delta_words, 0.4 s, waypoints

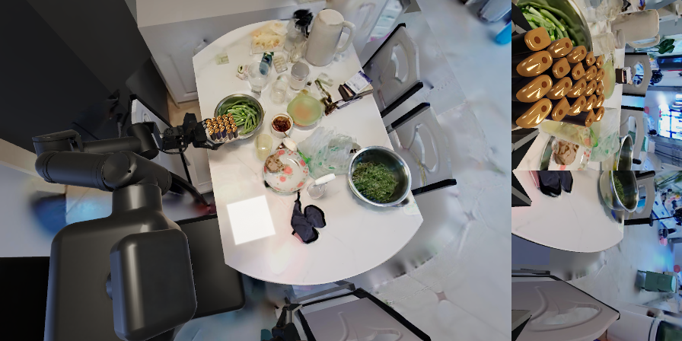R 160 848 -203, 76 58 29, 35 2 -94, 107. L -141 933 460, 86 40 31, 34 -1 -94, 91. Camera 1068, 0 95 31, 100 0 0

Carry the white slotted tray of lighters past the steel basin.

L left 30 away 147 ccw 18 tipleft 1 close 18
